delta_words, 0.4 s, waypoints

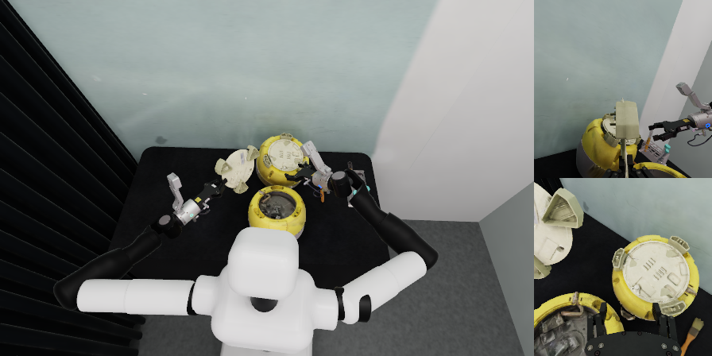R 105 1054 705, -56 56 61, 74 1 67, 67. L -158 1003 626, 69 -2 73, 69 -31 -66, 4. Camera 1346, 0 85 53, 100 0 0

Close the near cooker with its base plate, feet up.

R left 81 up 95 away 5 ccw 15 tipright 2 open 4 L right 28 down 11 near 4 tipnear 31 tipright 33 close 4
